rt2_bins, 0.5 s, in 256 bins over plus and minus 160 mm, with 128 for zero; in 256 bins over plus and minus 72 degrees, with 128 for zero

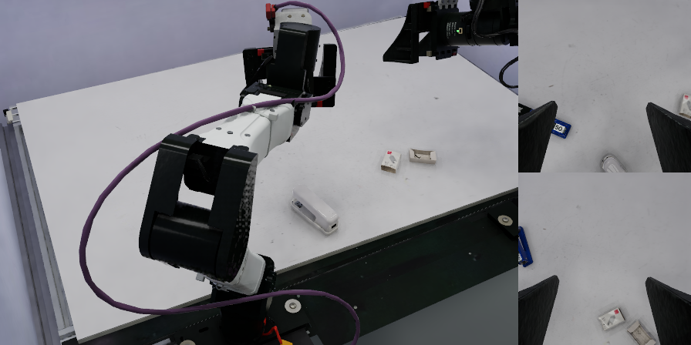R 287 -156 237, 86 34 -37, 26 -93 -25, 91. L 280 89 225, 84 -44 -31, -44 -89 6, 91. Camera -425 479 755, 67 -31 -67, -42 -91 0

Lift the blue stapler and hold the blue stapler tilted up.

0 128 128 128 128 128 128 0 156 161 97 125 167 158 38
